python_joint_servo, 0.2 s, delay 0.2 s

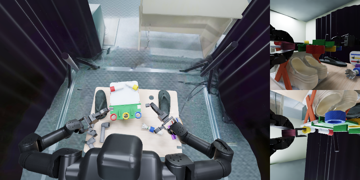R joints -35 -74 81 -115 40 13 -35, 434 -171 214, 74 67 1, -9 9 99, 18. L joints -22 73 -69 -102 -44 -9 44, 386 180 168, 62 -79 2, 2 -1 -100, 18. Camera 58 -46 1233, 44 1 -90, 5 -100 1
right.servo_j([-0.607, -1.290, 1.417, -2.000, 0.691, 0.235, -0.602])
right.gripper.move(0.018)
left.servo_j([-0.384, 1.283, -1.202, -1.785, -0.774, -0.153, 0.761])
left.gripper.move(0.018)

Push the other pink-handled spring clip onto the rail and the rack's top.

right.servo_j([-0.577, -1.201, 1.429, -1.937, 0.643, 0.248, -0.639])
right.gripper.move(0.000)
left.gripper.move(0.000)
